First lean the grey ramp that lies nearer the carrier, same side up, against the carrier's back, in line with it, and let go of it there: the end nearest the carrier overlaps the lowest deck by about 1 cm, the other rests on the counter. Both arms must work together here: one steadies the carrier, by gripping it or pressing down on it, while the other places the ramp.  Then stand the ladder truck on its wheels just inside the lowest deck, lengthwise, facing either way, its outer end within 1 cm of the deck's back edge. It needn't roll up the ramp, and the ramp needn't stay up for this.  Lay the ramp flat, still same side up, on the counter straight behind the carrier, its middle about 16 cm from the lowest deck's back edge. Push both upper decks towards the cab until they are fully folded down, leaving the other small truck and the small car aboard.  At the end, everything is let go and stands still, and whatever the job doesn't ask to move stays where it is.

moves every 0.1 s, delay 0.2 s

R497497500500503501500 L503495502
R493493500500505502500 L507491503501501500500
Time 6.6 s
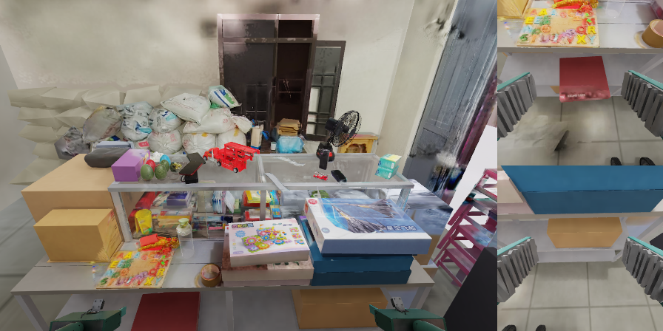C526 R618698380499568574600500501080e621649254 L385701378500568573600497503080e385649253 E500526

R486487500499510504500 L512481507502503500500
R481482500499515506500 L516472510503503500500
R474477500499521509500 L521461514504504499500
R467472498498526511500 L526452517505505499500
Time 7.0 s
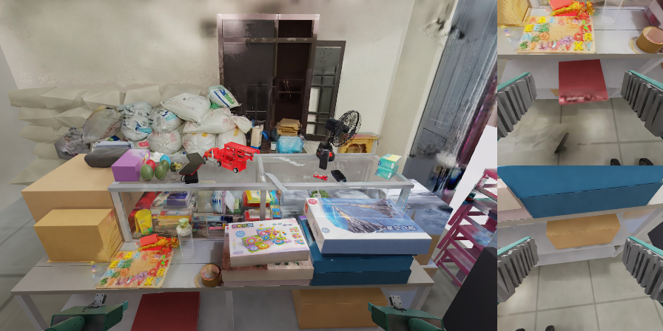C526 R615695379505569572599505489080e608649255 L388694381501567575600497501080e385649255 E500526

R464470498498528512500 L528449519505505500500
R462468499498528512500e424467522 L529448520506505500500
R464468498497527511500e454473521 L529447520506506499500
R465467498498527511500 L529447520506506499500
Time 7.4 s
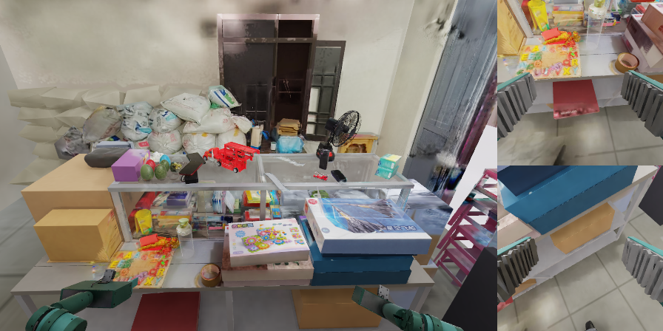C526 R602684378520573565585520451080e574642262 L399672389506560579600497494080e387648263 E500526

R468467498498528510500 L528446520506505500500
R467466500498527511500e492484535 L529446520505505500500
R468466499498528511500e493481539 L529446520506505499500
R466464500499527510500 L529446520506505499500
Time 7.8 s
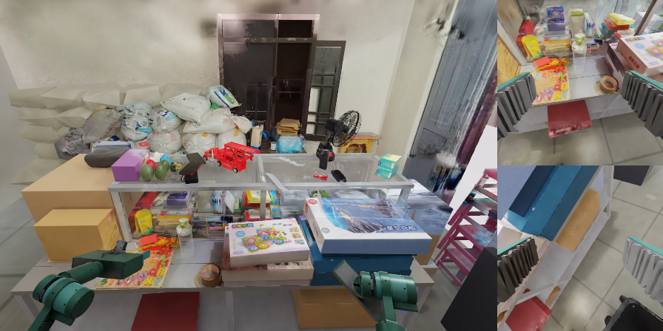C526 R586672376531581549551529419080e560631273 L410649398513553584599497486080e389645276 E500526

R466466499498527511500 L529446520506506500500
R467467498498528511500e492468541 L529445521506506500500
R467466499498528511500e494466539 L528447520505505499500
R467465500498527511500 L527449519505505499500
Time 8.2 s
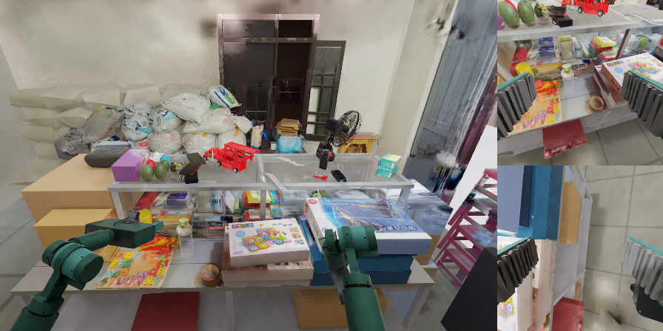C526 R571659375534589531507531405080e555620289 L422624407521545587597498478080e394639292 E500526

R466465500499528511500 L524457516505504500500
R466466498498528512500e494459529 L519465513504503500500
R468467499498527511500e497460526 L513477508503503500500
R468467500499526511500 L509486505
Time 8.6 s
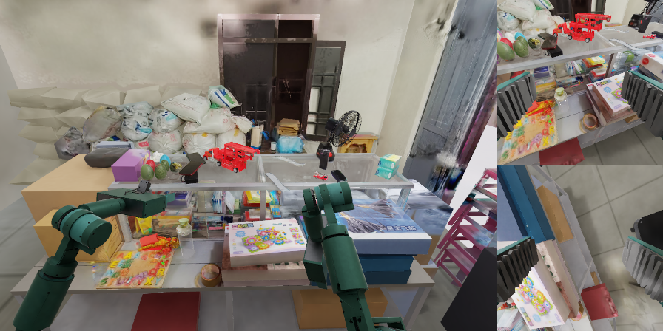C526 R556646373528595514461524411080e551604303 L432604414526538589596499472080e399630305 E500526

R474472501499521509500 L505495502
R479477501499518507500 L502500500
R486484500500512505500e508489512 L502502500
R492490500500507503500e511499511 L502502500
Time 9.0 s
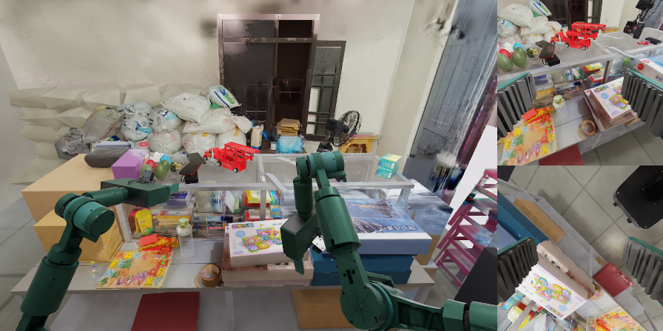C526 R544634373516599502429513431080e549589311 L435598416528536589595500470080e400626309 E500526

R498494502500503501500 L502502500
R501497502 L501502500
L501502500
L502502500
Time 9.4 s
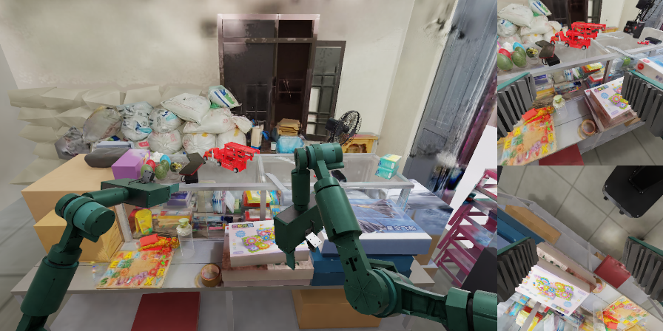C526 R540631372511599499422509438080e551586314 L435598416528536589595500470080e400626310 E500526

L502502499
L501502500
L502502500
L502502500
L501503500
L501502499
L502502499
L502502500
L501502500
L501502500 B505500500
L501502500 B510500500
L502502500 B515500501
L502502500 B518500501
L501502500 B519500500
L501502500 B519500500
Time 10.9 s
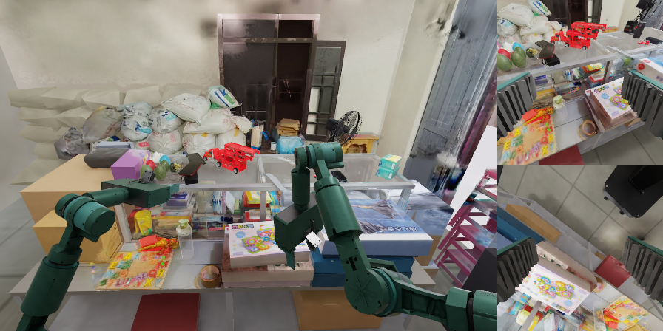C526 R538630372511599500422509438080e549585314 L434597417529537589595500469080e398625310 E500526

L502502499 B519499500
L501502499 B519499500
B519499500
B519499500
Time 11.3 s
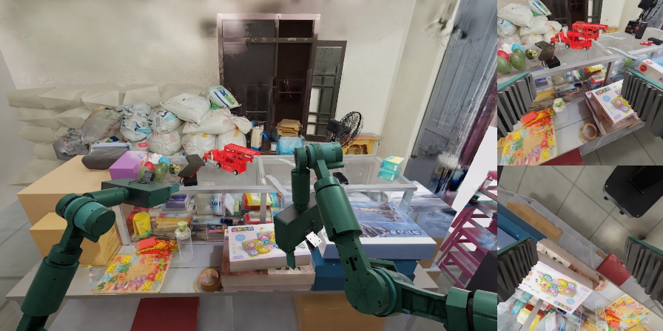C526 R540626372511599500422509438080e551581314 L435594416528537589595500470080e400622309 E500526

B519500501
B519500501
B520500501
B520499500
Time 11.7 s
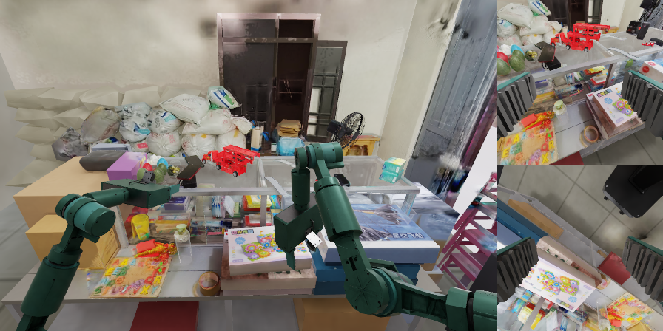C527 R539631376511599500422509438080e550586318 L434599420528537589595500470080e399627313 E500526

B520499500
B519499500
B519499500
B519499500
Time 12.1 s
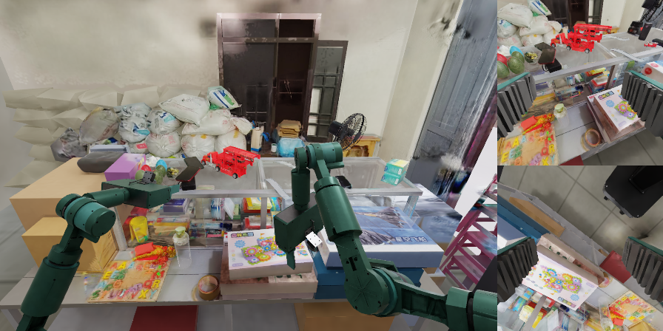C526 R541632373511599500422509438080e553587315 L437600417528537589595500470080e402628310 E500526

B519500501
B519500501
B519500500
B519499500
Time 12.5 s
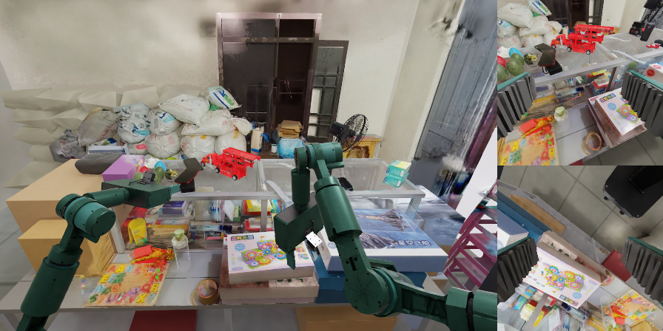C526 R538631372511599500422509438080e549586314 L433599416528537588595500469080e398626309 E500526

B519499501
B519499501
B519499500
B519500500
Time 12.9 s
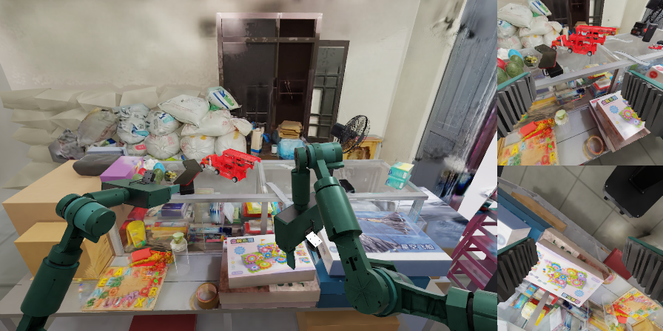C527 R538634370511599500421509439080e549589311 L435602415529537588595500468080e398630309 E500526

B519500501
B520500501
B520499501
B520499500
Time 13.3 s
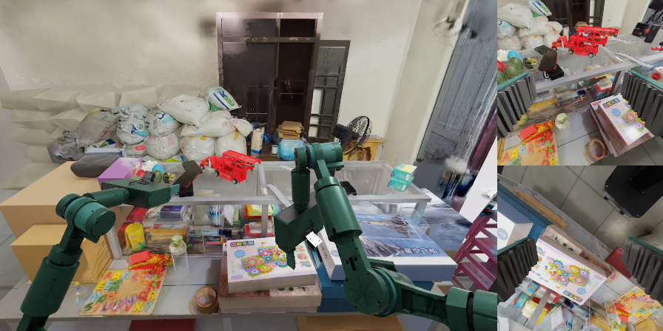C526 R537631370511599500421509439080e547586312 L433599415529537588595500469080e396627309 E500526

B519499500
B519499501
B519500501
B519500500
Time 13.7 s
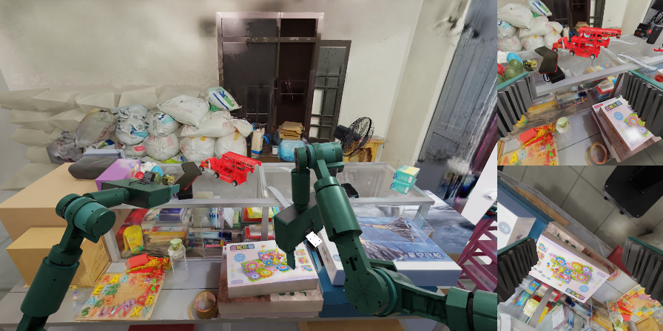C526 R542631366511599500422509438080e553586308 L437599411528537588595500469080e402627304 E500526

B519500500
B519499501
B519499501
B519499500
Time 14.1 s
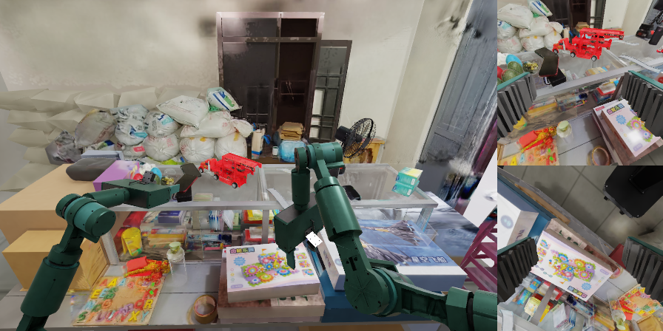C526 R538628371511599500422509439080e549583313 L434596416529537588595500469080e398624309 E500526

B519499500
B519500501
B519500501
B519500500
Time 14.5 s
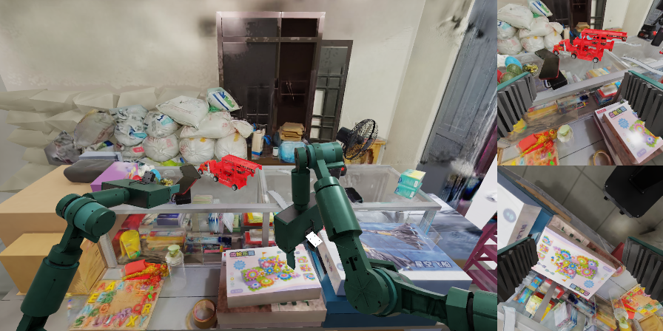C525 R536628372511599500422509438080e548583314 L432597416528537589595500470080e397624309 E500526

B519499500
B520499501
B520499501
B520499500
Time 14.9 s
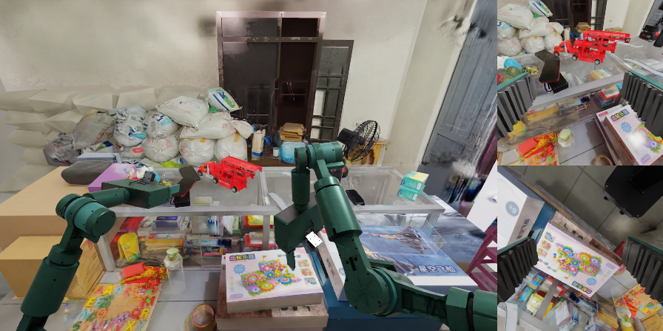C526 R538632371511599500421509439080e548587313 L434600416529537588595500469080e397628309 E500526

B519500500
B519500500
B519500501
B519499501
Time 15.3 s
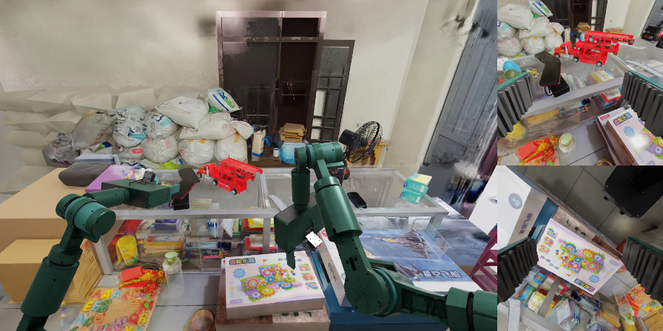C527 R539628369511599500422509439080e550583310 L435596413529537588595500469080e399624307 E500526

B519499500
B519500500
B519500501
B519500501
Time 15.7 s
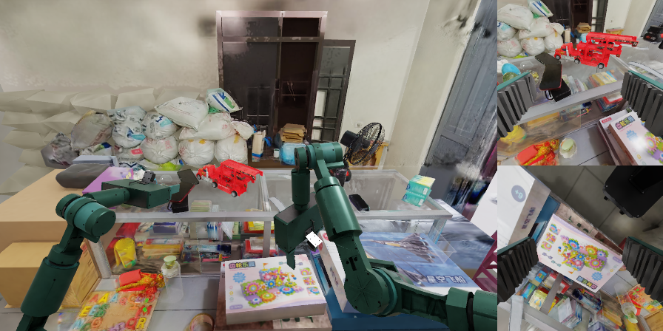C526 R536633370511599500422509439080e547588312 L432601415529537588595500469080e396628308 E500526

B519499501
B519499500
B519499500
B519500501
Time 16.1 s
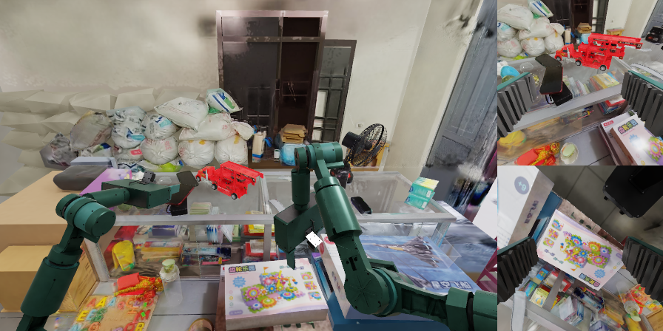C526 R537635372511599500422509438080e548589314 L433603417529537588595500469080e397630310 E500526

B520500501
B520500500
B520499500
B519499501
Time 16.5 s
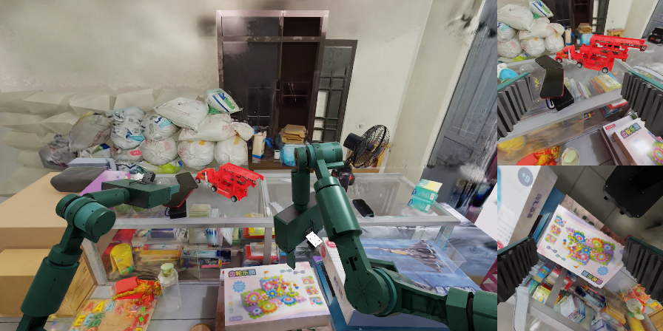C527 R538631374511599500422509438080e548586315 L434599418529537588595500469080e398627312 E500526

B519500501
B519500500
B519500500
B519499501
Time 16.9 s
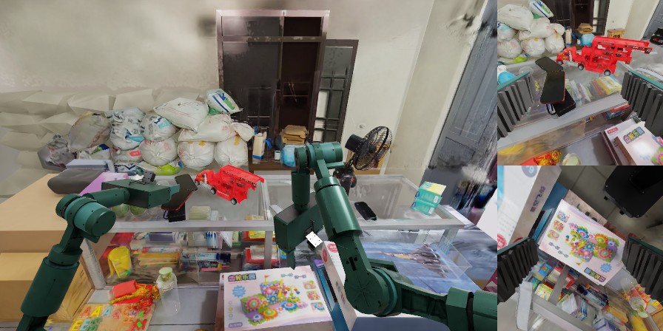C526 R537632375511599500422509438080e548587317 L433600419529537588595500469080e397628313 E500526

B519499501
B519500500
B519500500
B519500501
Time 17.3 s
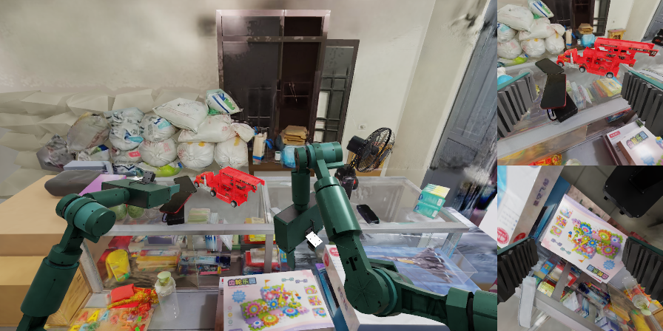C526 R539631371511599500422509437080e551586313 L434599414527537589595500470080e400627307 E500526

B519499501
B519499500
B519500500
B520500501
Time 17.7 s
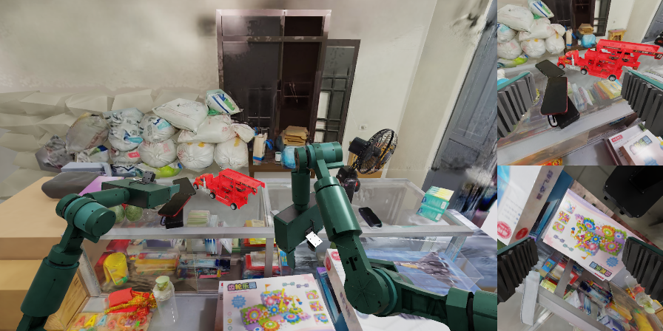C526 R537629371511599500422509438080e548584313 L433598415528537588595500469080e397625309 E500526

B520500501
B520499500
B519499500
B519500501
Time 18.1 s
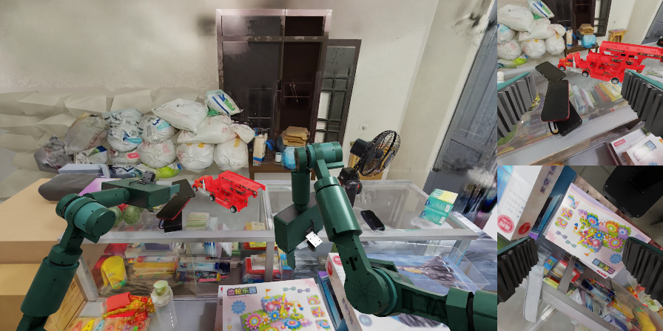C526 R537631373511599500421509439080e547586314 L433599418529537588595500469080e396626311 E500526

B519500501
B519500501
B519499500
B519500500
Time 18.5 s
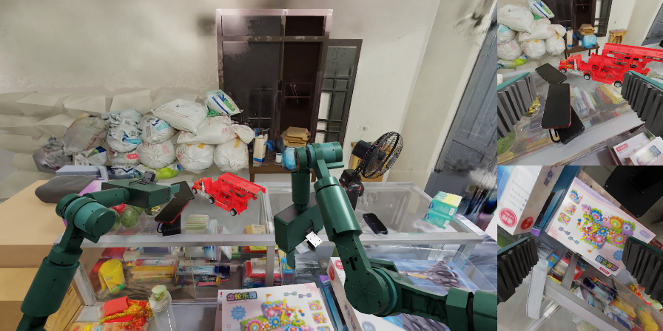C526 R536628375511599500422509438080e547583317 L432596419528537588595500469080e396624312 E500526

B519500500
B519500500
B519500501
B519500501
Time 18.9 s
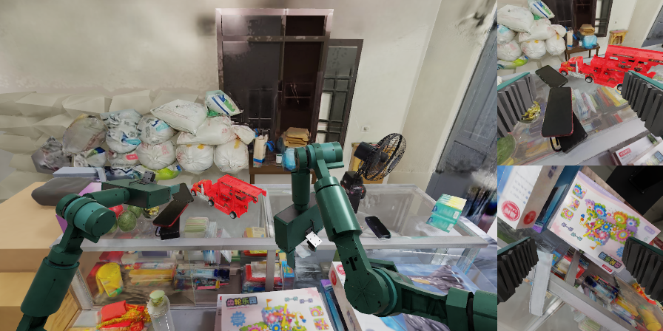C526 R538632373511599500422509438080e550587315 L434600417528537589595500470080e399627309 E500526

B519500500
B519500500
B519500501
B519500501
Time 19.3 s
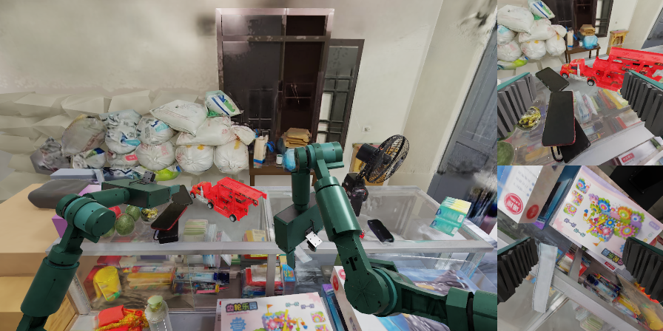C526 R538631375511599500421509439080e548586316 L434599419529537588595500469080e398626313 E500526

B520500501
B520500500
B520500500
B519500501
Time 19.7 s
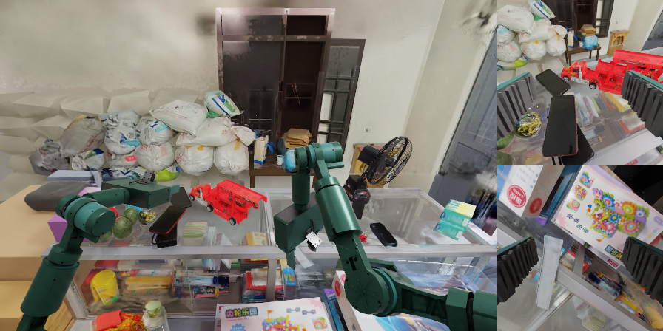C527 R541635370511599500422509439080e552590311 L437603414529537588595500469080e401631307 E500526

B519500501
B519500500
B519500500
B519500501
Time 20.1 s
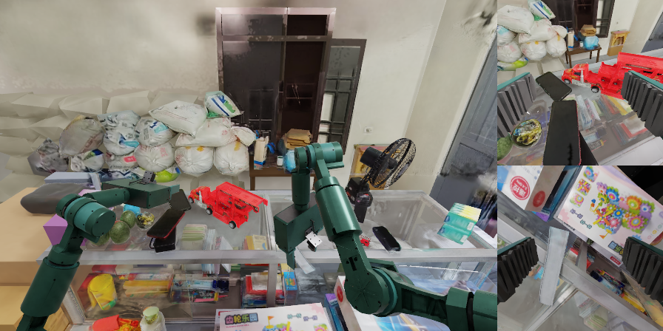C527 R540634373511599500422509438080e551589315 L436602417528537589595500469080e400630310 E500526

B519500501
B519500500
B519500500
B519500501
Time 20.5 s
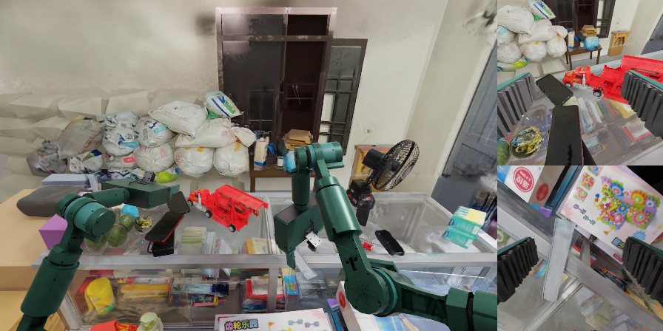C526 R536632373511599500422509438080e547587315 L432600418529537588595500469080e396627311 E500526

B514500501
B509500500
hold
hold
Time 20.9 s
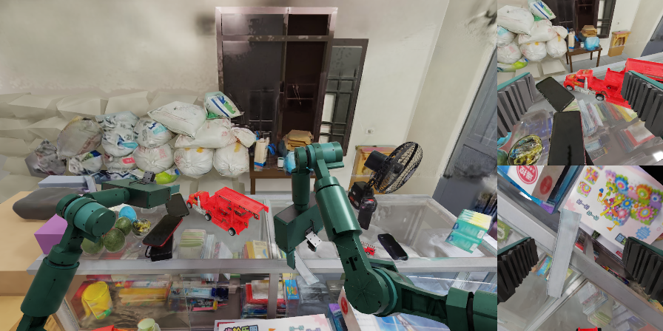C526 R537631372511599500422509438080e548586313 L433599416528537589595500469080e398627309 E500526

hold
hold
R500503502501501501481 L502502505500500500460
R500506505502501501481 L504505509500500500460
R501511510502502504489 L508510516500500500460
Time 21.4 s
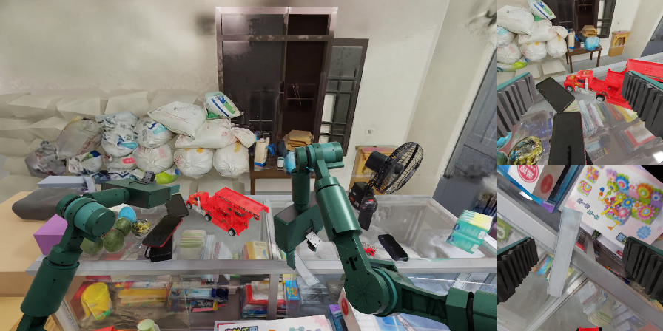C526 R538631372511599500422509438076e549587313 L433600416528537588595500469075e398627309 E500526

R502516515503503506500e516515508 L511513523500500499460
R503520519504503507500e520520508 L514517530500500499460
R504523522505503508500 L516519534500500500463
R504523520504504507500 L516519535500500500474
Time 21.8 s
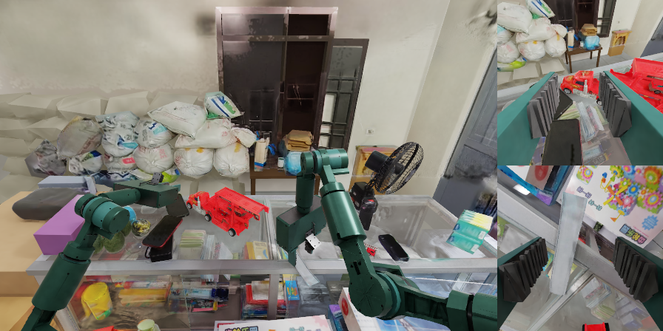C526 R538636377505600504420506441061e552591314 L437605424529537588595500469031e400626310 E500526

R503522518503504506500 L516519535501500500486
R502520513503502505500 L517518535
R502518508502501503500e510514499 L516520536
R501515503e509511500 L514517531
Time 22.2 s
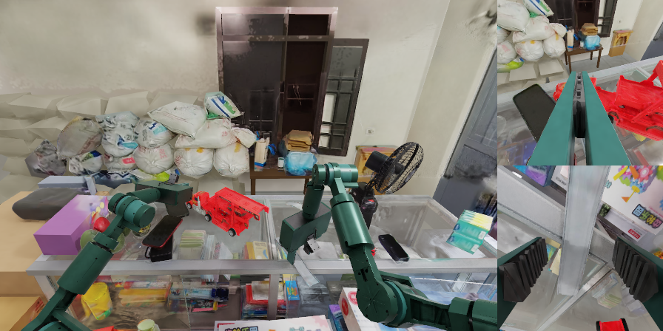C526 R539646385495599510416501445061e557597315 L444614439528537588595500469000e404620314 E500526

R501512501 L513514527
R500509500 L509510519
R500505500 L505506511
R500502500 L502502506
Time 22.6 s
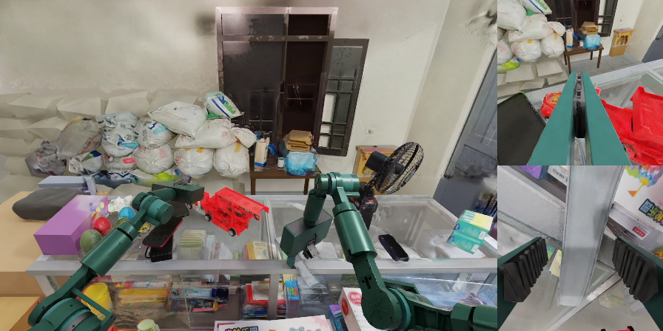C526 R539652387493599511416500446061e559601315 L450622452529537588595500469000e409613320 E500526

hold
hold
hold
hold
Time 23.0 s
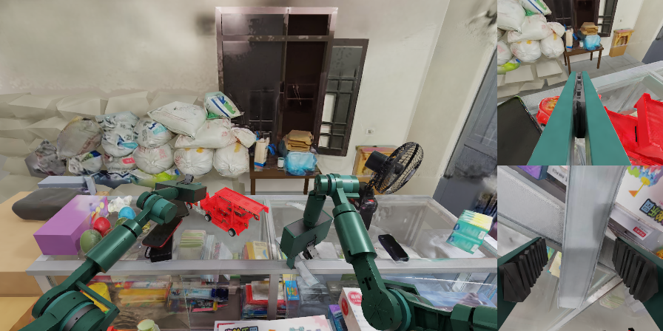C526 R539652387493599511416500446061e559601315 L451622454529537588595500469000e411610321 E500526

R500501500500500500495 L501500500500500500506
R500501500500500500495
R500501500500500500492
R500501500500500500492
R500501500500500500492
R500501500500501500492
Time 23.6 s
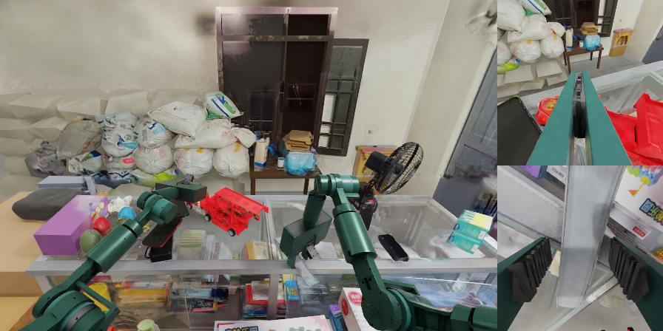C526 R539652387492599512416500446052e559601315 L451622454529537588595500469000e411610321 E500526

R501501500500501500492
R501501500500500500492
R501501500500500500492
R501501500500500500492
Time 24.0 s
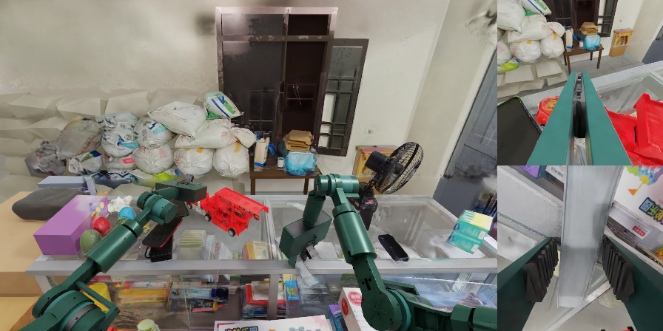C526 R539652387492599512416500446040e559601315 L451622454529537588595500469000e411610321 E500526

R500501500500500500492
R500501500500500500492
R501501500500500500495
R501501500500500500506
